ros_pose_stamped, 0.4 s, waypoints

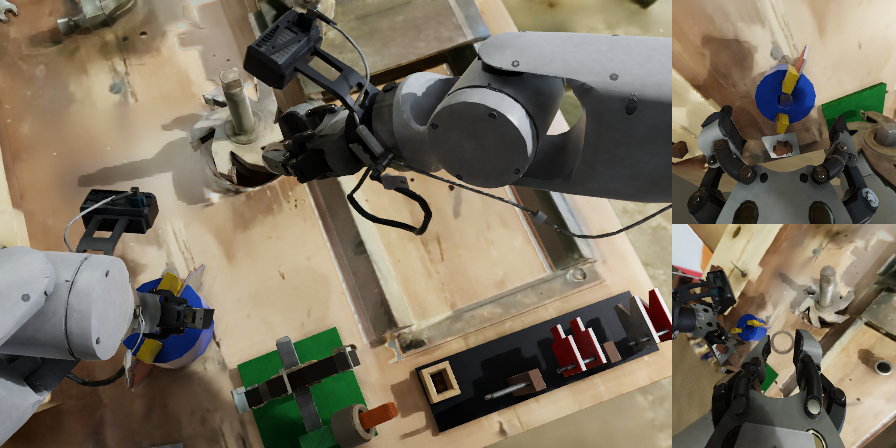R 500 14 219, 39 65 -66, 63 -71 -32, 32. L 405 200 102, 14 -6 -99, -35 -94 0, 119. Camera 223 42 798, 30 -9 -95, -29 -96 0
right_pose: {position: {x: 0.5003, y: 0.0140, z: 0.2185}, orientation: {x: -0.871, y: -0.265, z: -0.307, w: 0.277}}
right_gripper: {position: 0.0318}
left_pose: {position: {x: 0.4050, y: 0.2002, z: 0.1015}, orientation: {x: 0.981, y: -0.176, z: 0.076, w: 0.016}}
left_gripper: {position: 0.1194}

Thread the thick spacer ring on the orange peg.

right_pose: {position: {x: 0.4480, y: -0.0014, z: 0.2142}, orientation: {x: -0.845, y: -0.253, z: -0.321, w: 0.344}}
right_gripper: {position: 0.0267}
left_pose: {position: {x: 0.4046, y: 0.1996, z: 0.1012}, orientation: {x: 0.981, y: -0.177, z: 0.077, w: 0.015}}
left_gripper: {position: 0.1202}
